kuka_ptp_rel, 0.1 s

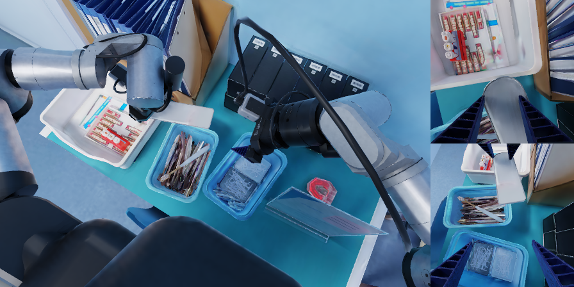R joints -88 -46 67 -86 65 -62 45, 384 62 255, -13 65 -75, 99 15 -4, 94. L joints -63 78 -55 -118 74 96 -49, 346 322 188, 8 30 -95, 99 -14 4, 53. Camera 150 0 867, 27 16 -95, 50 -87 0

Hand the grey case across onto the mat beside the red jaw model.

R: PTP_REL {A1 -0.06, A2 0.40, A3 0.04, A4 0.13, A5 0.04, A6 0.15, A7 0.11}
R: GRIP(94.2)
L: PTP_REL {A1 -0.22, A2 -0.42, A3 0.01, A4 0.10, A5 0.25, A6 0.06, A7 -0.19}
L: GRIP(46.5)
